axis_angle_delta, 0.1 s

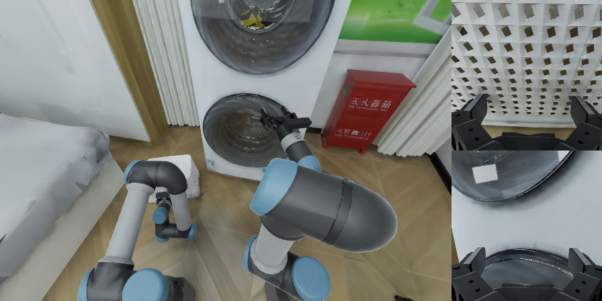R 535 -216 762, 96 21 16, 24 -96 -16, 85. L 584 356 75, 78 6 -62, 7 -100 0, 85. Camera -110 -4 1231, 68 -2 -73, -6 -100 -3

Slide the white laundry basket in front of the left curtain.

right position: 0.4 -3.1 5.0; rotation: 0.47 -0.44 0.77 10.4; gripper: 8.5
left position: 4.9 0.3 0.1; rotation: 0.01 0.05 -1.00 0.8; gripper: 8.5
